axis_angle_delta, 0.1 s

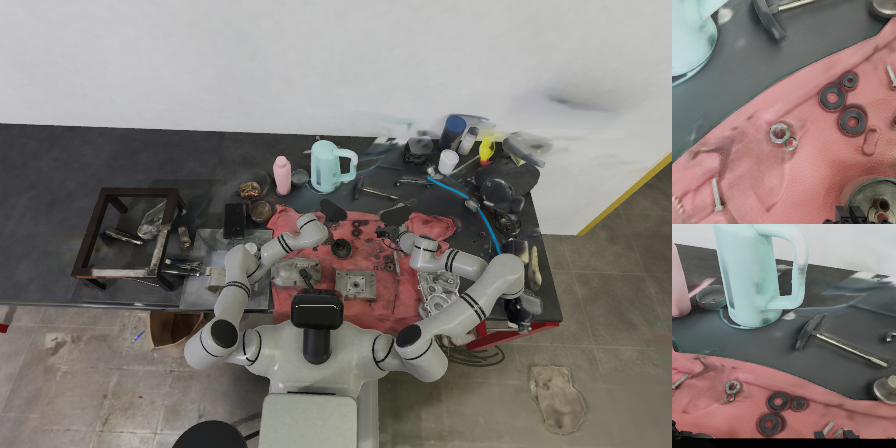R 448 -197 139, 61 22 -77, 34 -94 0, 19. L 424 -29 53, 30 -21 -93, -58 -82 0, 5. Camera -149 -36 1264, 47 0 -88, 3 -100 2

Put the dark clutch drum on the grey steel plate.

right position: 0.0 0.0 0.0; rotation: -0.36 -0.36 0.86 0.1; gripper: 1.8
left position: 0.1 0.0 0.6; rotation: -0.54 -0.84 0.12 0.3; gripper: 0.0
